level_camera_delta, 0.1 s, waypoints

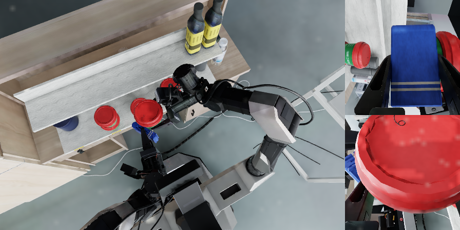R -67 710 207, -85 39 -35, -31 16 94, 75. L -89 723 148, -33 9 94, -11 -99 6, 49. Camera 1117, 0 96 29, 100 0 0

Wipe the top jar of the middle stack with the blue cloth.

R500499496499497500483 L473500513502538494483
